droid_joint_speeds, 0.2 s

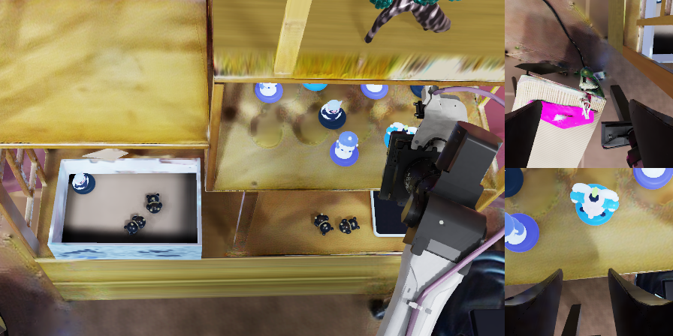R joints -25 72 95 -66 -16 -13, 283 -321 342, 76 -5 -65, -8 -100 -1, 46. L joints 35 99 124 -93 17 33, 280 391 308, 45 -4 -89, -3 -100 3, 87. Camera -110 -6 1166, 43 -10 -90, -3 -100 9

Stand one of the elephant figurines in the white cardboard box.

[0.06, 0.04, -0.03, 0.10, 0.10, 0.10, 0.48, 0.00, 0.00, 0.00, 0.00, 0.00, 0.00, 0.00]
